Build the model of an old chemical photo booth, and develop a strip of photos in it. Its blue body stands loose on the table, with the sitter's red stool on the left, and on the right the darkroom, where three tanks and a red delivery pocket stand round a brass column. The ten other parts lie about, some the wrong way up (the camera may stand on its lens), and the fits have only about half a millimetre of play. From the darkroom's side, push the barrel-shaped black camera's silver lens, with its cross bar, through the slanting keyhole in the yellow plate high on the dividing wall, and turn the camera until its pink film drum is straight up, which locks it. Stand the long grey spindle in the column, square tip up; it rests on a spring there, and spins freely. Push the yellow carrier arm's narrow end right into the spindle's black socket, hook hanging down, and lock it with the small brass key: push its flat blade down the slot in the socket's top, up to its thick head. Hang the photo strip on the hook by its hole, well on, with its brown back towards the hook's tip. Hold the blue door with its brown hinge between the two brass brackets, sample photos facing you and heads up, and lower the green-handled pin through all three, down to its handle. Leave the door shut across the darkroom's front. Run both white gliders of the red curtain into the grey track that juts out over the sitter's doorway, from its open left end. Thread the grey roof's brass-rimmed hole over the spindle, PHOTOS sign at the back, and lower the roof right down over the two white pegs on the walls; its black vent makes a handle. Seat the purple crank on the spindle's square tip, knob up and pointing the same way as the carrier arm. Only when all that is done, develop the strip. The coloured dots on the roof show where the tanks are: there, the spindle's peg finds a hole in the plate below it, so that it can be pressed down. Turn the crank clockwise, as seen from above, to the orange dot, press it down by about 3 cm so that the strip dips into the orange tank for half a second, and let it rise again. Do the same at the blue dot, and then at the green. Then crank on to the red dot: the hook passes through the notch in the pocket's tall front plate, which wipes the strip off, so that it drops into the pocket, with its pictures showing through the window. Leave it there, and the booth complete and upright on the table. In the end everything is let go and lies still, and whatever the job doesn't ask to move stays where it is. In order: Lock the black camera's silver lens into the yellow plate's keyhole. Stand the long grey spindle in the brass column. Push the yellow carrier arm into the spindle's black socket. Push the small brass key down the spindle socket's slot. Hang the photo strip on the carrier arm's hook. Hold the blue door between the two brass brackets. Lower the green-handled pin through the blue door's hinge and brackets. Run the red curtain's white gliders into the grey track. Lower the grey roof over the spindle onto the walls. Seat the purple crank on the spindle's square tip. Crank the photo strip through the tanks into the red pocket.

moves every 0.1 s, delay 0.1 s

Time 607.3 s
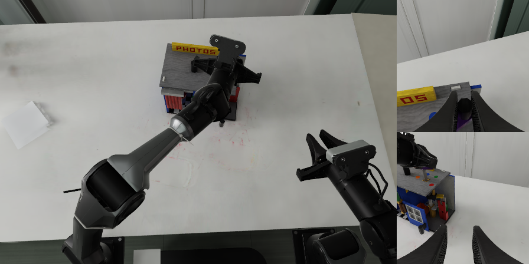C570 R567664310472537588595500530025 L525676368525549583595501470012

L500502496
L500501497
L500501497
L500501497
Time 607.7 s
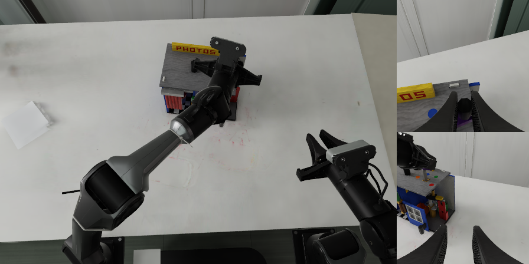C570 R567664310472537588595500530025 L525676367525549583595501470012

L499501497
L499501498
L499501498
L499501498
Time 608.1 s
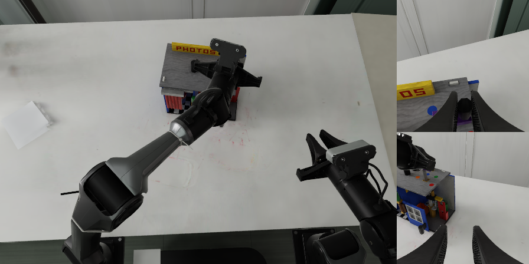C570 R567664310472537588595500530025 L525676366525549583595501470012

L499501498
L499501498
L499501498
L499502498
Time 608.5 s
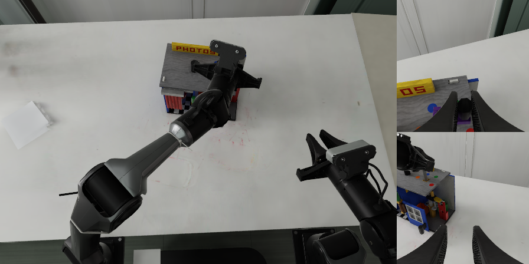C570 R567664310472537588595500530025 L525676365525549583596501470012

L499502498
L499502498
L499502498
L499502498
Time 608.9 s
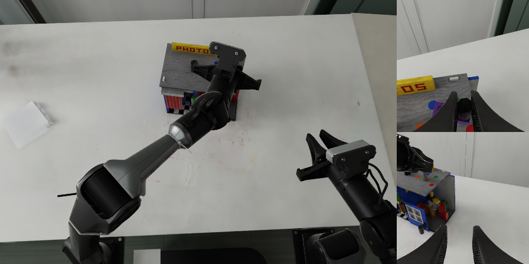C570 R567664310472537588595500530025 L524676364525549583596501471012

L499502499
hold
hold
hold
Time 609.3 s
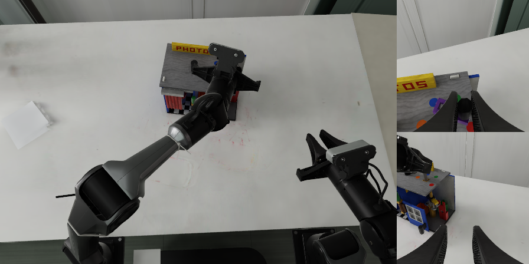C570 R567664310472537588595500530025 L524677364525550583596501471012

hold
L500501501500501499514
L501501500500501499514
L501500500500501499511
hold
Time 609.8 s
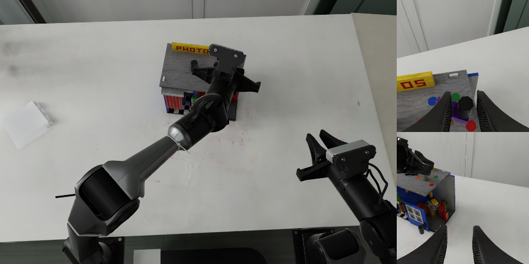C570 R567664310472537588595500530025 L524677363525550583595501470024

hold
hold
L498498498500499500500
L496497496
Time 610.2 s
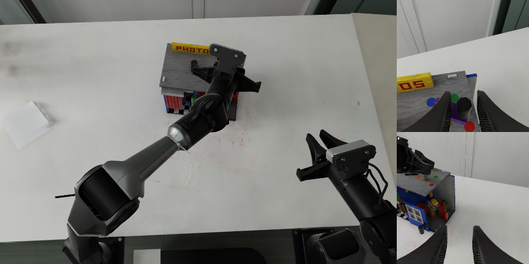C570 R567664310472537588595500530025 L524677363526549583595501470025

L496497494
L496497493500499501500
L494496490499498502500
L494496488499498502500
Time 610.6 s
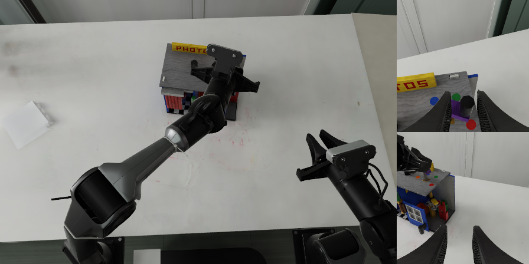C570 R567664310472537588595500530025 L523675362526549583595500470025

L495497488
L496496485
L496494481
L497495485
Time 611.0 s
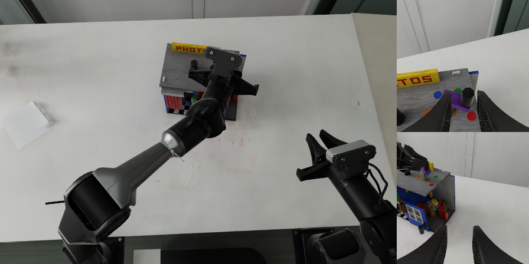C570 R567664310472537588595500530025 L522673358525549583596501471025

L498498491
L498501496
L498503498
L499503498
